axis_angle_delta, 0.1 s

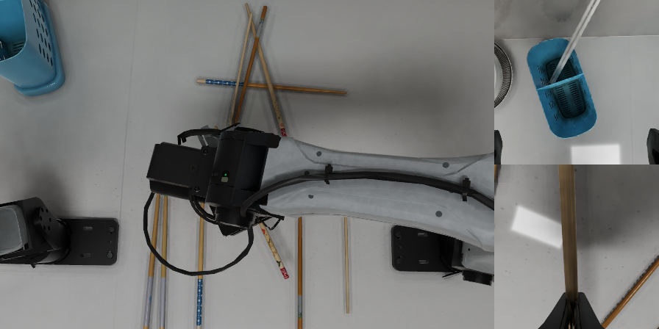R 57 4 61, -3 -4 -100, 44 -90 2, 6. L 278 352 294, 45 -2 -89, -2 -100 1, 98. Camera -2 6 712, 18 1 -98, 2 -100 -1

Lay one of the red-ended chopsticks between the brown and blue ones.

right position: -3.3 0.1 0.8; rotation: 0.13 -0.14 -0.98 11.6; gripper: 0.3
left position: 0.0 0.0 0.0
